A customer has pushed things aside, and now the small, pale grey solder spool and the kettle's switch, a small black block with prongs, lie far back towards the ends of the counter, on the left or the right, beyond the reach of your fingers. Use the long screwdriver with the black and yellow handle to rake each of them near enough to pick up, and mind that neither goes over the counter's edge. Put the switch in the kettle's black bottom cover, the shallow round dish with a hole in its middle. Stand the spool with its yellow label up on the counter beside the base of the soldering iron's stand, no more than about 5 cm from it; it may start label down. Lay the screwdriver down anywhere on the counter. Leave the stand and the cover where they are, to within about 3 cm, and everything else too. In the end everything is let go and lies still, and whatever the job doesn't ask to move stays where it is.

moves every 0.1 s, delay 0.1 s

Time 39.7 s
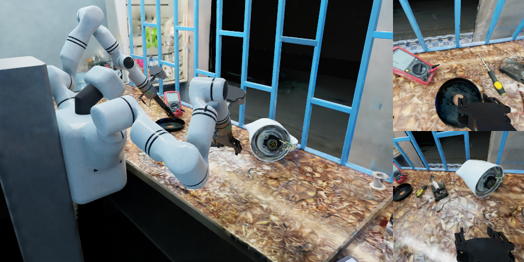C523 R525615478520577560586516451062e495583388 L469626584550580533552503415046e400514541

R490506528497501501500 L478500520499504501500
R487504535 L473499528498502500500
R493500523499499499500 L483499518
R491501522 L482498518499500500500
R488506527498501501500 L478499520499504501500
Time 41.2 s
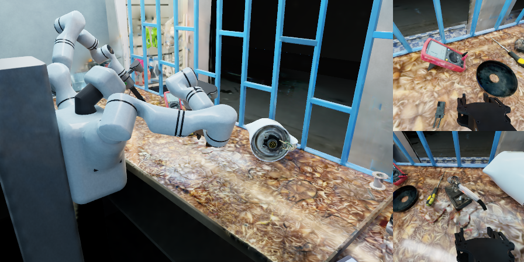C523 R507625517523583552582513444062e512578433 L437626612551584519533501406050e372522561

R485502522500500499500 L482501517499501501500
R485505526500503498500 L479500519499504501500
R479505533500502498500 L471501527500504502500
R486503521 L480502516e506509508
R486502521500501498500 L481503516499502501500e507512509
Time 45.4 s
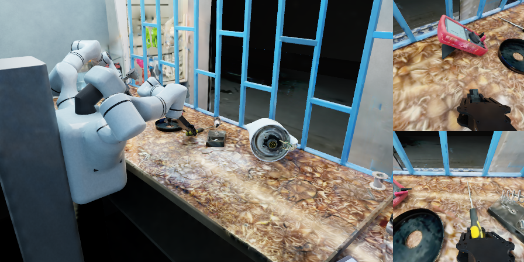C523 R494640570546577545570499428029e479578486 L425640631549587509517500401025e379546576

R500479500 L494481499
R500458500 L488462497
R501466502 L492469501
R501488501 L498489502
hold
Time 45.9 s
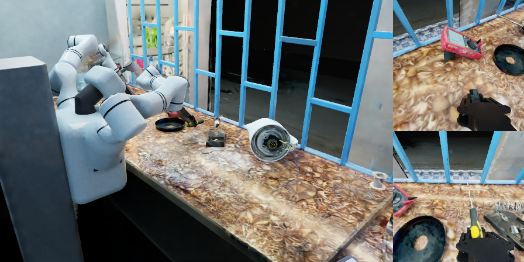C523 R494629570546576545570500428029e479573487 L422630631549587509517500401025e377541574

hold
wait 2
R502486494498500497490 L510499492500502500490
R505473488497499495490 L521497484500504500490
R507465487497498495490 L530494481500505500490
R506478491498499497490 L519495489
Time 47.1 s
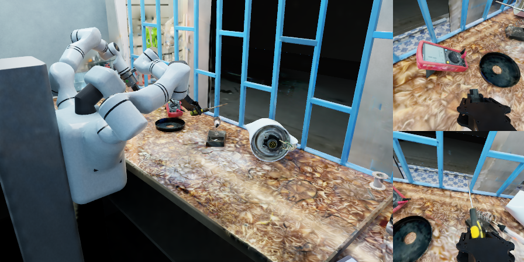C523 R500611559554575539571484431029e483562484 L438629619549587503508499400025e383534570

R515483480497499496490 L523495485501505500490
R522480475496500496490 L530493479500506499490
R515488485498501498490 L519496487500504500490
R516491484499501498490 L519497487500504500490
R519490478498499497490 L523497483500505500490
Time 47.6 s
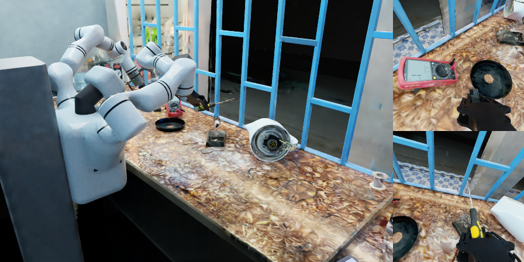C523 R507604551558573536571477433029e488557480 L448627612549587500501500400025e388532568

R525488473497500496490 L529496479500505499490
R517492483 L519497486500503499490
R517494483498501498490 L519499486500504500490
R520494477498500498490 L523500483501504500490e516498493
R526493472498500497490 L529500478501505499490
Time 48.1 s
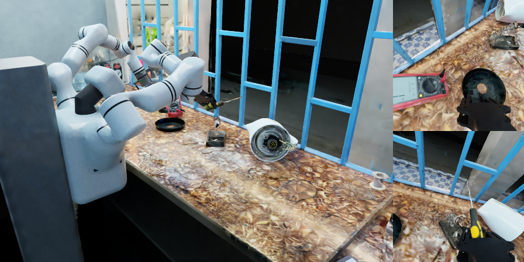C523 R515600542561572534570471435029e495556474 L457626606549587497495499400025e392531566

R518496482 L519500485500504499490
R518497482498501499490 L518501486500504499490
R521496477497500498490e513491477 L522502483500504500490
R526495472498501497490e516490471 L528503477500505499490
R517496482 L520502485500503499490
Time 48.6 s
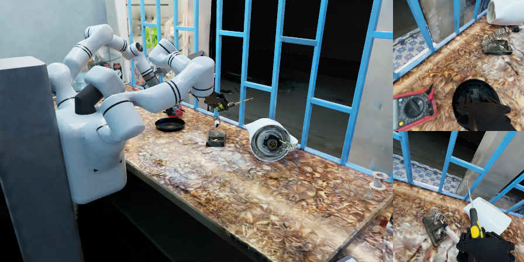C523 R526597529564570531569465437029e503554463 L469627596549587494487500401025e399531563

R518498482499500498490 L508501494
R522499478498499498490
R527498472497501498490
R517499482
R517499482499501498490
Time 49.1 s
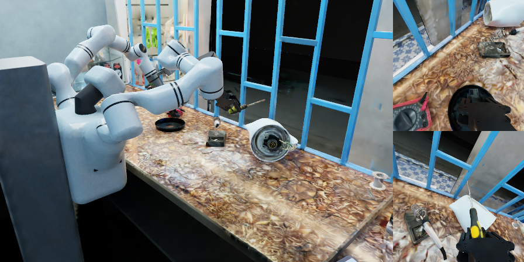C523 R536596518567569528568460439029e508552452 L473627593549587493485500401025e401531562

R521499478498499498490e507497472
R527499471497500498490e507497467
R518499481
R517501481499501498490
R521501478498500497490
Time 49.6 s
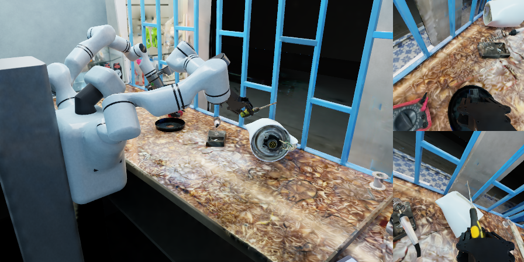C523 R546595508569567527567455441029e511552440 L473627593549587493485500401025e401531562

R527500471497501497490
R517499482
R517501481499501498490
R521502478498500497490
R526502470496501497490
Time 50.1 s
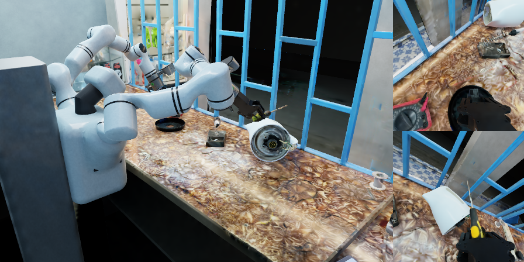C523 R556596498572565524565450443029e512552429 L473627593549587493485500401025e401531562

R517500481
R517501481498501498490
R521502477497500497490e498507479
R525503469496501496490e497507475
R516503480497501498490
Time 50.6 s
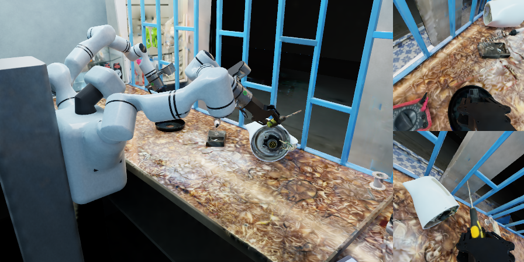C523 R566596486575563520563443447029e511553418 L473627593549587493485500401025e401531562

R516504480496501497490
R520504477495500496490
R523506469493501495490
R516503480496501497490
R516505480496500497490
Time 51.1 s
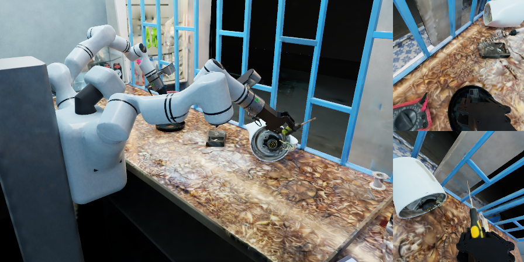C523 R575598475579560514558434452029e509554410 L473627593549587493485500401025e401531562

R521507476494500496490
R524510469492501495490
R515506481495501497490e498508492
R516506482496501498490e498509492
R522509479495500497490
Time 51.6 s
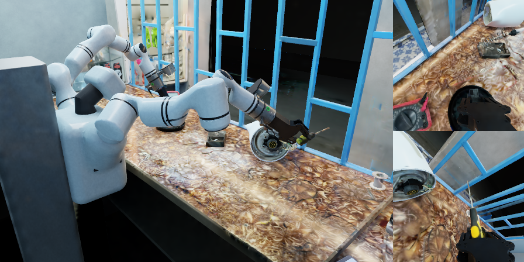C523 R584601464583556509554426460029e507556404 L473627593549587493485500401025e401531562

R525512472494501497490
R516508483497500498490
R517507484497500498490
R523509480496500498490
R526511473495501498490
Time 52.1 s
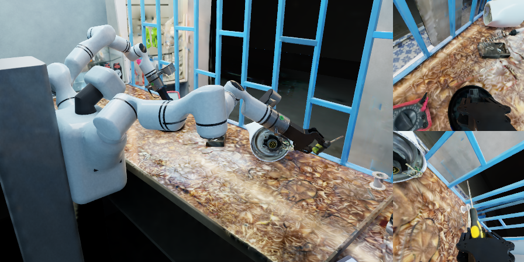C523 R595605455585552505551421466029e506559400 L473627593549587493485500401025e401531562

R516507483497501498490
R516507483498501499490e499511496
R523509481497500499490
R527512473497501498490
R516508484
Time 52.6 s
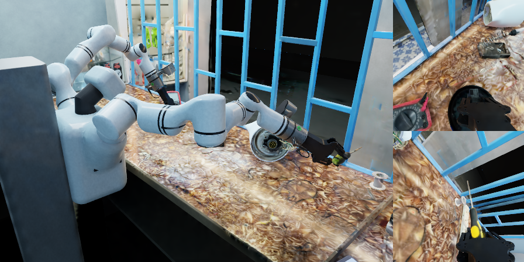C523 R606609444587550501548417472029e505563398 L473627593549587493485500401025e401531562

R516508484498500499490
R523509481497500499490
R525511475496501499490
R516507485
R513505490499500499490
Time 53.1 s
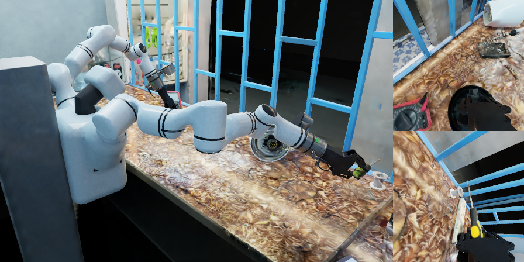C523 R616613434588548498546414476029e505566398 L473627593549587493485500401025e401531562

R514505490
R513506489499500499490
R510504493
R508503494499500499490
R507502495
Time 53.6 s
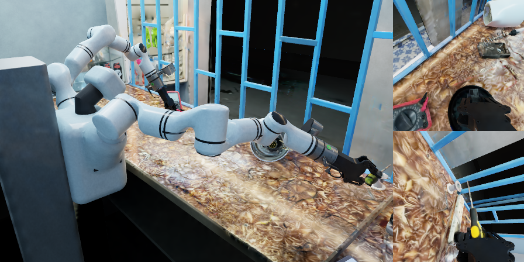C523 R622615430589546498545413478029e506568400 L473627593549587493485500401025e401531562

R506503496
R505502497
R504502498499500500490
R504502498
R504502498e500507501
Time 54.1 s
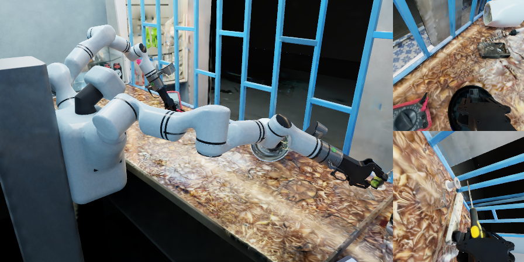C523 R625616427589546497544413480029e506569401 L473627593549587493485500401025e401531562

R503502497
R501504498
R500502498
hold
hold
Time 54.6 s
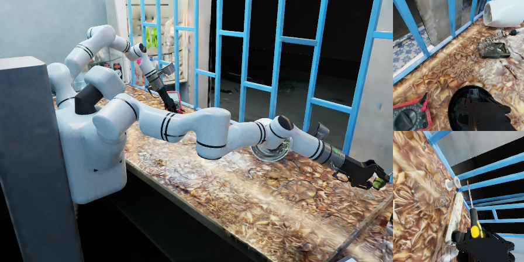C523 R626617427589546497544413480029e507572401 L473627593549587493485500401025e401532562

hold
R500512499 L500511499
R501525499 L500522498
R500532498 L498528496
R499531499 L499526497
R498523501 L499519498
R497516502 L499513499
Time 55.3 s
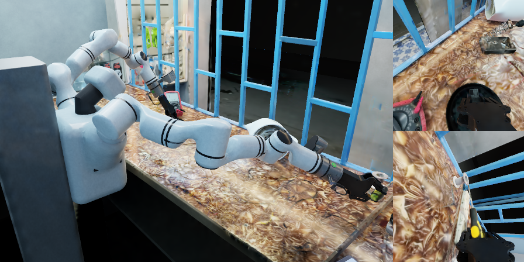C523 R626628427589546497544413480029e506578402 L473636593550587493485500401025e403535564

R491507511500492500490 L499506499500501500516
R484503518500486500490 L500502500500501500516
R485501514500484499490 L500500500500500500513
R488500510499483499490
R489501506499485500490 L495486499
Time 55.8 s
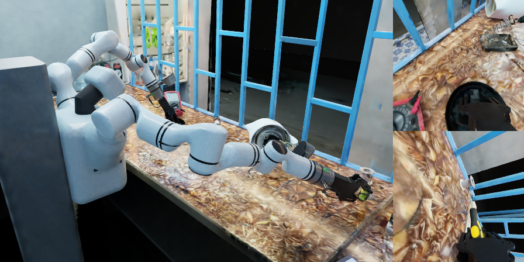C523 R621630434588545512546412487029e503578397 L473639593550587493485500401038e403537565

R491498504500488499490 L491471501
R492497503500489499490 L491462502
R495499501500493500490 L494474501
R493496503500494499490 L495474501
R488496508500491498490 L493469500
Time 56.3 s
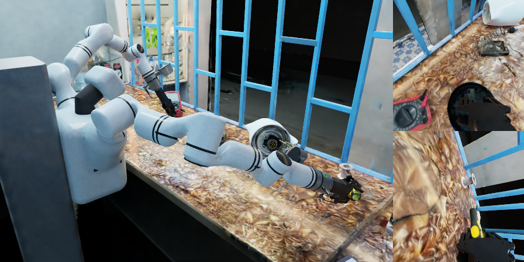C523 R615631437583545532548412499029e501570392 L470627593549587493485500401038e399530562

R484501506499490499490 L494462502
R489501502499493500490 L496474501
R483500505500492500490 L498489501
R476499507500490499490 L499498500
R482501504499493499490
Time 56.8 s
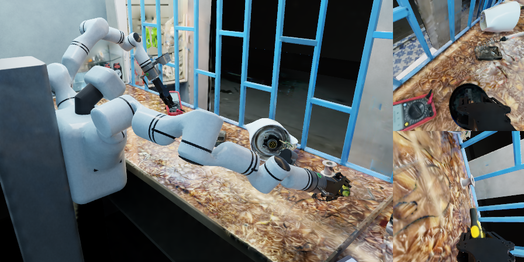C523 R607630441578544545546411507029e499568389 L468615593550586493485500401038e396525559

R494501499
R508495498
R516491497 Le505499497
R515481499 Le505499497
R507478502 L502500498
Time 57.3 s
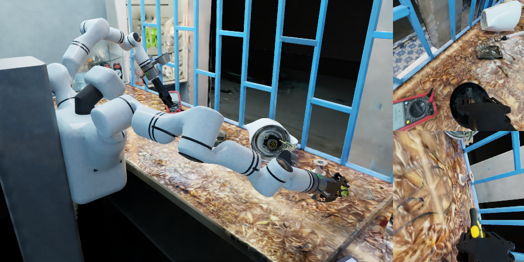C523 R608629440576544548546412509029e499566390 L467615594549587493485500401038e397525559

R503480501
R502485500 L498500501
R502488501
R501491501
R501492501
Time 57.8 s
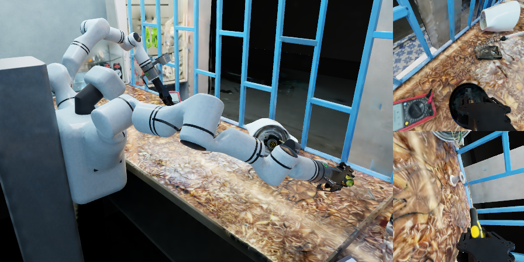C523 R609622440576544548545411509029e500560391 L467615593549587493485500401038e397525559

R501493501
R501493501
R501494500
R500494500
R501496500
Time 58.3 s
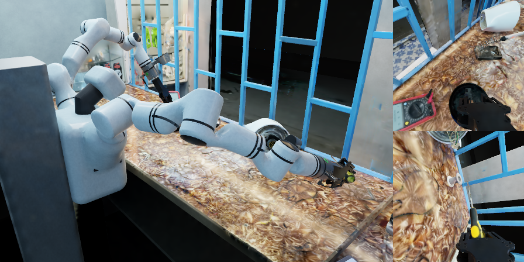C523 R610618440576544548545411509029e500558391 L467615593549587493485500401038e397525559

R501498501
hold
hold
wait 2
R492500502505503505490
R484500505509506511490
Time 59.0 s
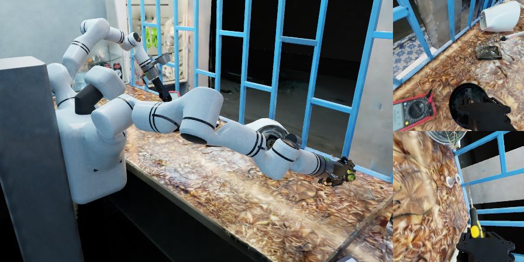C523 R609618441576544548546412508029e499556391 L467615593549587493485500401038e397525559

R480501507510507513490
R480499509509508512490
R478501512509508512490
R476503513509508512490
R474506515509508512490
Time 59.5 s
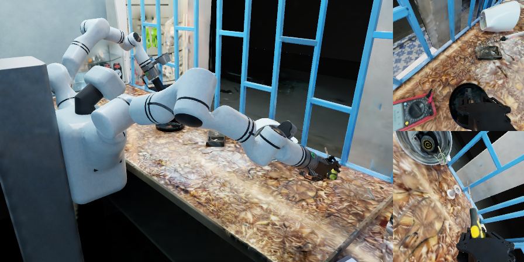C523 R598619445571553546565425485029e497547392 L467615593549587493485500401038e397525559

R473508517509508513490
R472510518509508513490
R473509520508507513490
R482507512505504508490
R485504514505504507490e500497502
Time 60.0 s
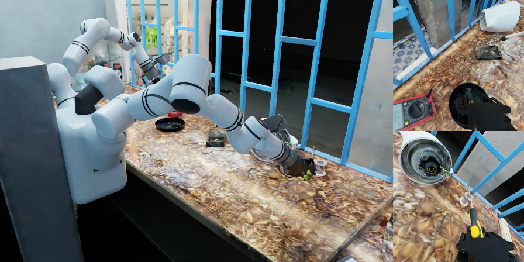C523 R585624454565561546576446465029e495541393 L467615593549587493485500401038e397525559

R478512516508508512490
R476511521508508514490
R478508523508508514490
R485500526508508512490
R488498527508507513490
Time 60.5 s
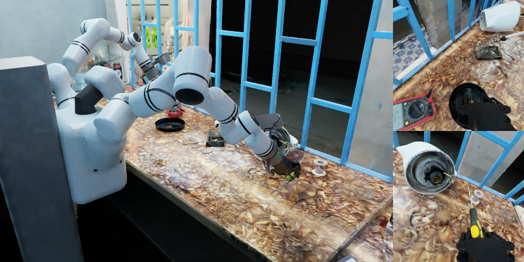C523 R575630461557569545579469447029e496538398 L467615593549587493485500401038e397525559

R494496524508508513490
R498490528509507513490e505515493
R499499519507507516490e508524488
R495510511509511521490e510523494
R494520505506508514490
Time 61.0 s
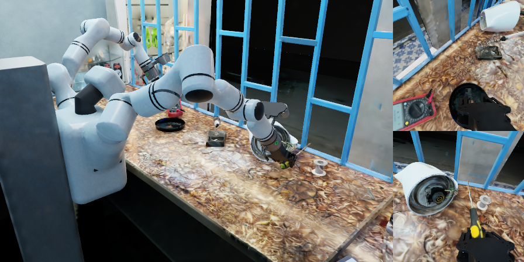C523 R573627473548574546575492435029e499539402 L467615593549587493485500401038e397525559

R499520503501502504490
R500517502
R501512504
R501509503
R500508502
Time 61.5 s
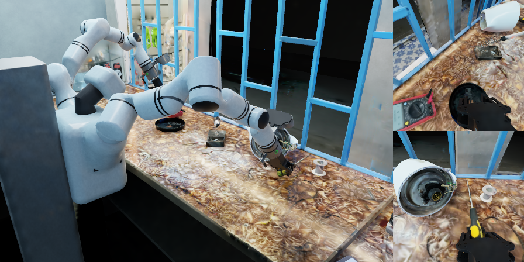C523 R573635474544577546572500431029e503544403 L467615593549587493485500401038e397525559

R500506502
R500506501
R501505502
R501506501
R500506501
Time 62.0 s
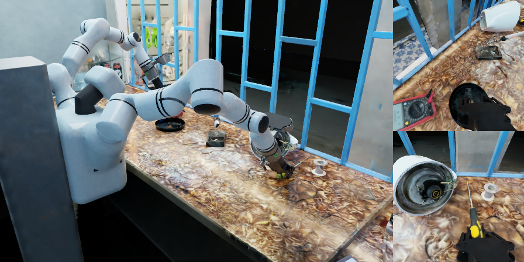C523 R573638475544577547573500431029e504546404 L467615593549587493485500401038e397525559

R500503501501501501519
R500500501501500500519
R500500500500500500516
hold
hold
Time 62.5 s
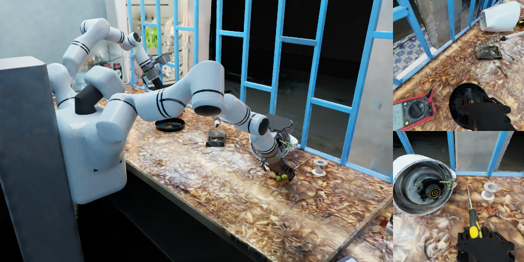C523 R573639475545576547572500431046e504546404 L467615593549587493485500401038e397525559

hold
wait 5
R496479496
R493458492
R510458496502505497505
R524472499503509496505
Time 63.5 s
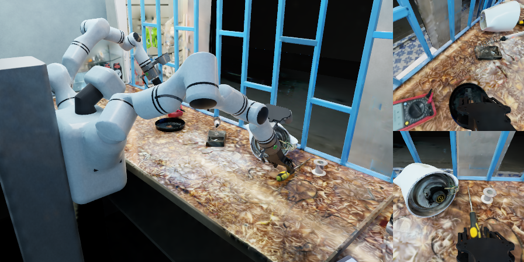C523 R572630474545576547571501430047e501542402 L467615593549587493485500401038e397525559

R532484508503509494509
R535490512504509494506
R529495516503506494500e512511515
R518496512502504496500e509512506
R514501506500503497507
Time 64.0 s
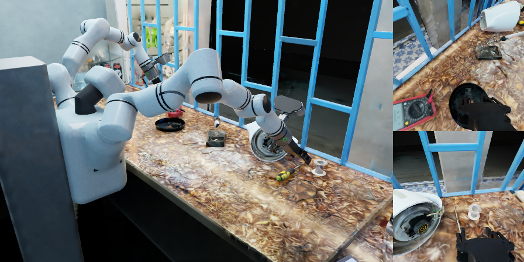C523 R587623477558569543559501419055e504541408 L467615593549587493485500401038e397525559

R516502502501505498507
R515499506501503497505
R512499507501503498500e506512503
R510499505501502498500e505513500
R508503500500502499500
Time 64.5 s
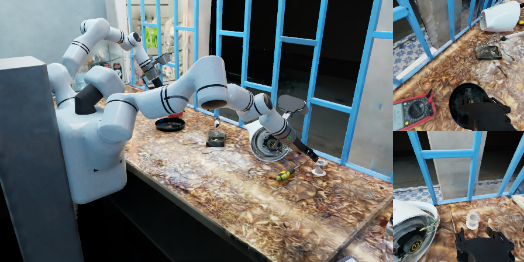C523 R594623480564566540553500415061e507545411 L467615593549587493485500401038e397525559

R506504498500503500500
R506500503
R506499503500501499500
R506499502501502499500
R505500502
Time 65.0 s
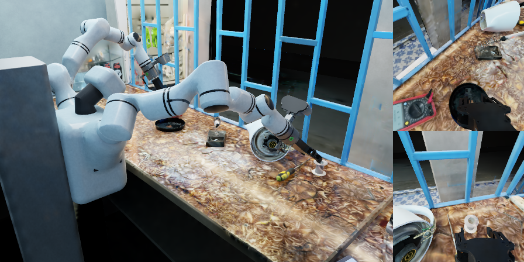C523 R597623480566565538550500413061e508548412 L467615593549587493485500401038e397525559

R503500501
hold
hold
hold
R509509505500501499500
R519517510
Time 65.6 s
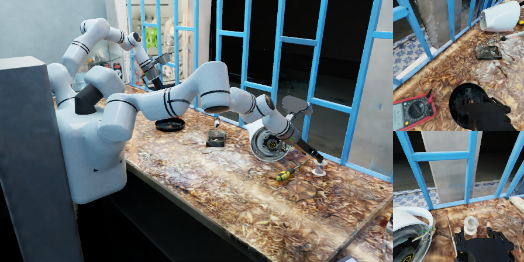C523 R599624480567564537549500413061e509549414 L467615593549587493485500401038e397525559

R518521513
R516519514
R512515511
R509511509
R506508507
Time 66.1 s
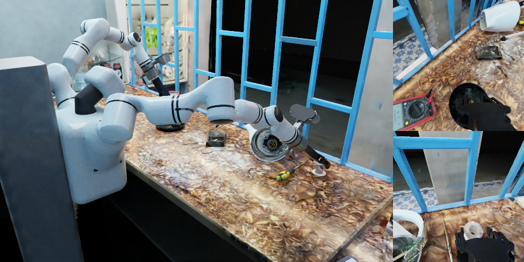C523 R607632484567564537549499413061e512559421 L467615593549587493485500401038e397525559

R504506505
R502503503501500500460
R501500501501500500460
R500500500501500500460
R500500499501501500460
